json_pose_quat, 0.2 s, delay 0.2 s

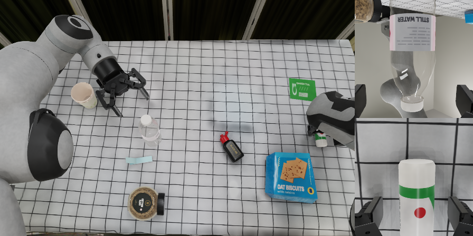R 519 -494 25, 0 0 -100, -4 100 0, 62. L 515 129 170, -75 -65 -14, 66 -76 0, 85. Camera 238 -23 862, 34 3 -94, 7 -100 0
{"right": {"position": [0.519, -0.494, 0.025], "rotation": [0.002, -0.021, 1.000, 0.002], "gripper": 0.062}, "left": {"position": [0.515, 0.129, 0.170], "rotation": [0.229, 0.708, 0.265, -0.614], "gripper": 0.085}}

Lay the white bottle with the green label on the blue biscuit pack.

{"right": {"position": [0.520, -0.494, 0.026], "gripper": 0.022}, "left": {"rotation": [0.228, 0.708, 0.264, -0.614]}}
